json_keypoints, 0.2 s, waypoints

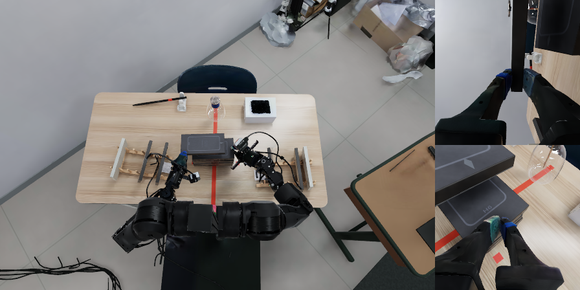R 327 -89 134, 56 62 -55, 74 -67 1, 0. L 284 118 178, 95 -27 -14, -14 0 -99, 13. Camera -37 -37 1210, 33 1 -94, 1 -100 -1
{"right": {"points": [259.9, -162.6, 200.6, 319.8, -82.1, 134.0, 334.6, -95.4, 134.2]}, "left": {"points": [170.1, 151.0, 194.2, 282.1, 118.5, 161.3, 286.8, 118.4, 193.9]}}

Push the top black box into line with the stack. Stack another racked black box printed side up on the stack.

{"right": {"points": [259.8, -162.7, 200.4, 319.8, -82.1, 134.0, 334.6, -95.4, 134.2]}, "left": {"points": [170.3, 149.9, 188.2, 283.3, 116.8, 163.0, 286.0, 116.8, 182.8]}}
